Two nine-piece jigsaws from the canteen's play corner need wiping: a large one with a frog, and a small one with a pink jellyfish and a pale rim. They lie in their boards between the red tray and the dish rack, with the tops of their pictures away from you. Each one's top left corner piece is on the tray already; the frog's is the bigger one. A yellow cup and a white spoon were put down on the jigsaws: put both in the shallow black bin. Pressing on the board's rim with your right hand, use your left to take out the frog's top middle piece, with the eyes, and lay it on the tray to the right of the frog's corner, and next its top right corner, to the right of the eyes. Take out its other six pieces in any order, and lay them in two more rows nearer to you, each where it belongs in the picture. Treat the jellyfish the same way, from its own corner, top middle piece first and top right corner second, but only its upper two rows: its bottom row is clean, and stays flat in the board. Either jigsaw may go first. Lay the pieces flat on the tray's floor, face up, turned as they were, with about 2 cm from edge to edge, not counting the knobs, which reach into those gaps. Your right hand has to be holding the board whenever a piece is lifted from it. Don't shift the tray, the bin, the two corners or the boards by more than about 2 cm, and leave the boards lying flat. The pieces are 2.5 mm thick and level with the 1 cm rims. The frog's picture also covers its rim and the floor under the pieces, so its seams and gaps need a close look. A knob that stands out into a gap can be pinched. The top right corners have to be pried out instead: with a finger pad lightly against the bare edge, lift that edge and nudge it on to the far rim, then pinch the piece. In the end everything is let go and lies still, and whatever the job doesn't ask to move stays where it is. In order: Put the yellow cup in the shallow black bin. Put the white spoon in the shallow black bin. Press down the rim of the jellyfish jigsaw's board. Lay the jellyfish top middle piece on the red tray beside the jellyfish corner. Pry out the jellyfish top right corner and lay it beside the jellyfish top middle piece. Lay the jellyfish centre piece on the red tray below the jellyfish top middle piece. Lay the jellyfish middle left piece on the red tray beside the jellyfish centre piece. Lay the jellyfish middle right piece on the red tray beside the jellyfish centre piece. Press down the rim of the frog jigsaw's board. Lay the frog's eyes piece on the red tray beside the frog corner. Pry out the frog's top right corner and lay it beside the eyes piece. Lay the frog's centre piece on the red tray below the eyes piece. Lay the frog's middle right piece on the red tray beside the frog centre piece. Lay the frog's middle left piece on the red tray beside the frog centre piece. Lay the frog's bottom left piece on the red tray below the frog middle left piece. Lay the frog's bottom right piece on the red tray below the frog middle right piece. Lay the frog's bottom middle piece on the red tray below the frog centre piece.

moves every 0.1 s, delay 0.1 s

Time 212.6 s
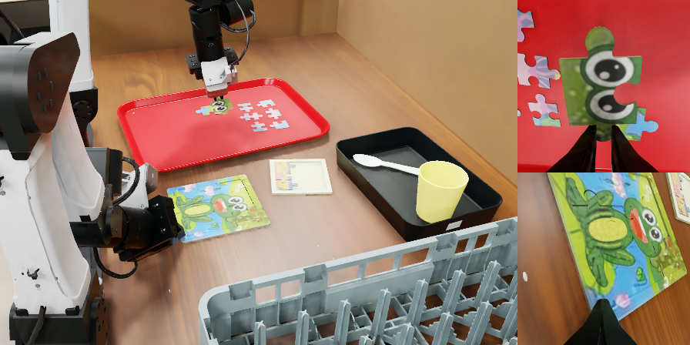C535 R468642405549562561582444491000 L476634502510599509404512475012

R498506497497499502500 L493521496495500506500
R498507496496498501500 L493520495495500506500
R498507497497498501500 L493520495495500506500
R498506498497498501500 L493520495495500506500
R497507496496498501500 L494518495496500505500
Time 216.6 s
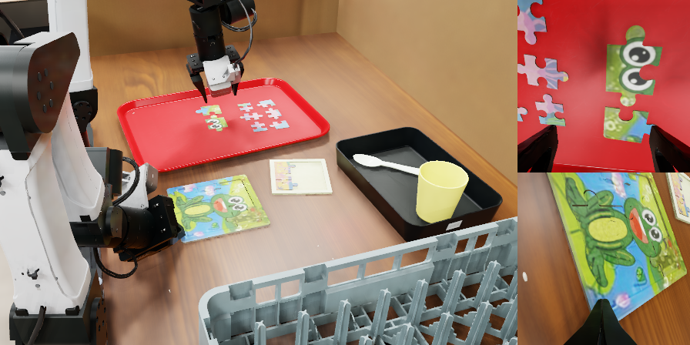C535 R468642405549562561582444491000 L479632498512599510406515468065

R498507497497499501500 L504492470499478498500
R498507497497498501500 L505491470500476498500
R498507496496498501500 L505491467500475498500
R498507496496499502500 L504491471500479498500
R497507497496498502500 L504492471500477498500
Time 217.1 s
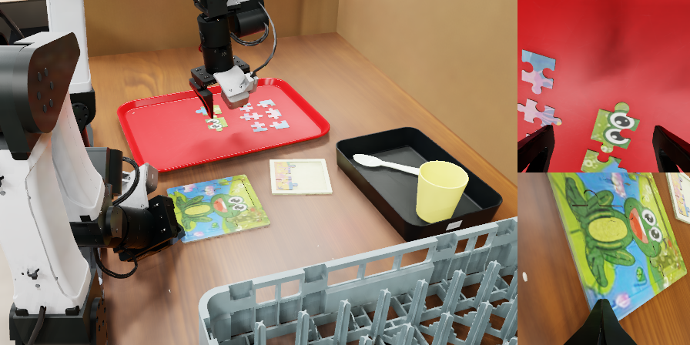C535 R468642405549562561582444491000 L482632485509599509415512448067

R498506498497498502500 L505492468499475498500
R497506498497498502500 L505492472500479498500
R497506498497498502500 L505492471500477497500
R497506498497498502500 L507491468499476497500
R497506498497498502500 L506491472500479497500
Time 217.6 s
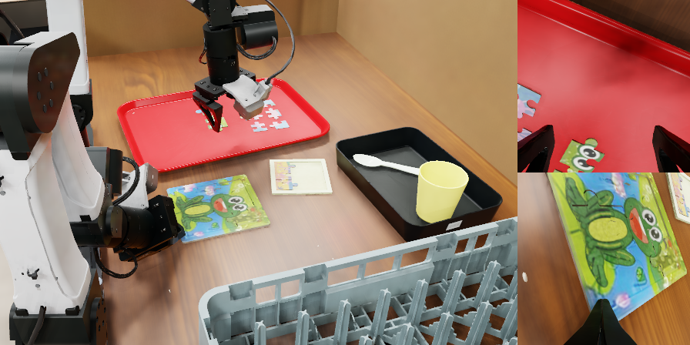C535 R468642405549562561582444491000 L485633470506600507430509429067

R497506498497498502500 L508491471499477497500
R497506498497498502500 L510491468499475497500
R497506498497498502500 L511491473499479496500
R497506498497498502500 L513491471499478496500
R497506498497498502500 L514492467498476497500
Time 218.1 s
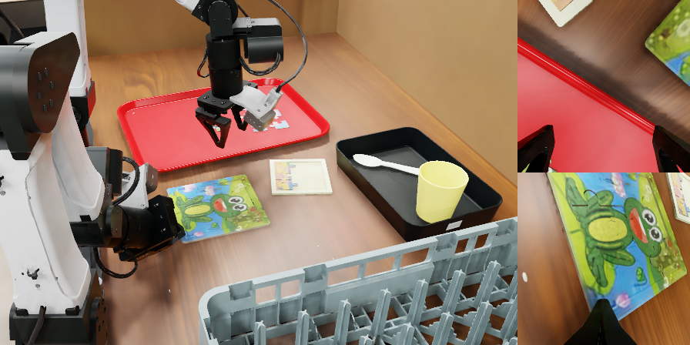C535 R468642405549562561582444491000 L486632457504600506448507415067

R497506498497498502500 L513493471499480497500
R497506498497498502500 L514493469498478497500
R497506498497498502500 L514493466497476497500
R497506498497498502500 L513492470498479497500
R497506498497498502500 L512493467497478497500
